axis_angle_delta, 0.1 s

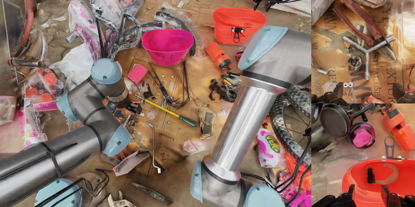R 816 -475 217, -1 0 -100, 16 99 0, 50. L 338 150 87, 0 0 -100, 34 94 0, 87. Camera 84 -6 764, 39 4 -92, 2 -100 -3

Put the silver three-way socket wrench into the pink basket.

right position: 0.0 0.0 0.0
left position: 0.0 0.1 -2.2; rotation: -0.12 0.99 0.00 0.4; gripper: 4.6
